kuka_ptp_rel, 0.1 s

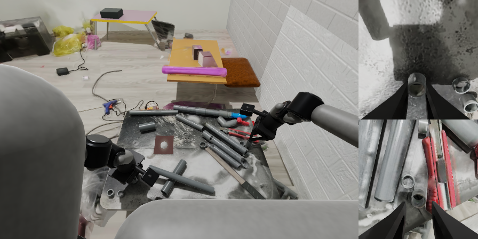R joints -19 57 -32 -115 4 51 -49, 487 -214 62, 15 29 -95, 88 -48 -1, 30. L joints -41 73 -79 -119 -31 18 -51, 331 233 26, -1 0 -100, -88 47 1, 19. Torso joints 160. Base. Camera 63 58 611, 68 2 -73, 1 -100 -2

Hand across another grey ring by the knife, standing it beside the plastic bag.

R: PTP_REL {A1 0.14, A2 -0.13, A3 -0.06, A4 0.27, A5 -0.12, A6 -0.20, A7 0.02}
L: PTP_REL {A1 0.24, A2 -0.24, A3 0.00, A4 0.16, A5 -0.08, A6 0.04, A7 0.08}
L: GRIP(13.6)
